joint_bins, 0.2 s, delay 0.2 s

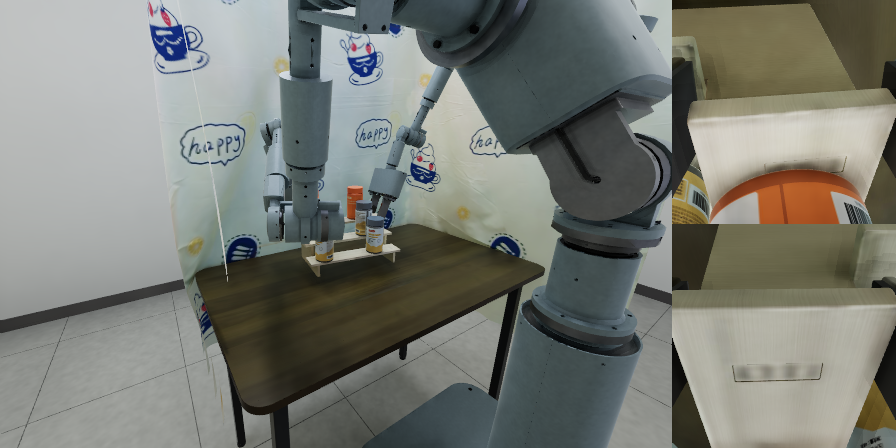R joints 48 109 -76 -82 -144 17 86, 465 -79 139, 0 34 -94, -99 16 6, 57. L joints -144 -97 114 -99 -18 107 -111, 514 187 139, 7 -32 -94, 98 -17 13, 58. Camera -303 570 430, 81 -51 -30, -54 -84 0

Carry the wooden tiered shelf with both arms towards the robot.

129 127 125 128 126 131 127 109 127 125 132 130 131 126 124 110
